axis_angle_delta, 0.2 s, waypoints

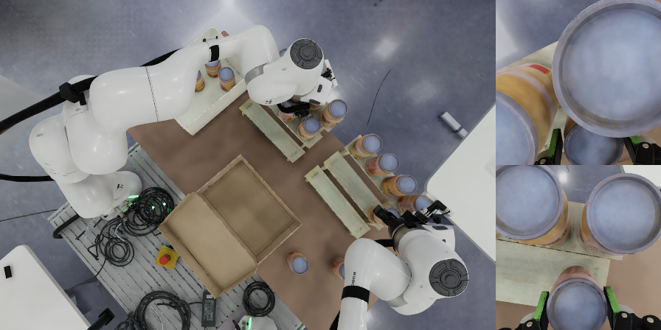R 606 -336 210, 33 5 -94, 13 -99 0, 64. L 652 130 185, 9 -3 -100, -28 -96 0, 70. Camera 323 12 1033, 10 9 -99, 72 -70 1

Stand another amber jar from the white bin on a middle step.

right position: 0.0 0.0 0.0; rotation: -0.03 0.98 -0.18 0.1; gripper: 4.3
left position: -0.2 0.0 1.9; rotation: 0.79 0.54 0.31 0.6; gripper: 7.6
